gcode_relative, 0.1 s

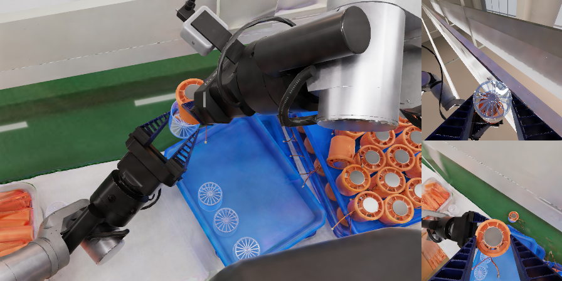R 416 -5 399, 45 50 -73, 67 -74 -10, 54. L 422 20 291, 49 -78 38, 82 57 12, 53. Camera 144 31 885, 37 -8 -93, -21 -98 0

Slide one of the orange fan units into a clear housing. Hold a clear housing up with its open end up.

T1 G91 G1 X1.0 Y1.2 Z-2.2 A0.0 B0.0 C0.0 S13.4
T2 G91 G1 X0.0 Y0.0 Z0.0 A0.0 B0.0 C0.0 S12.3
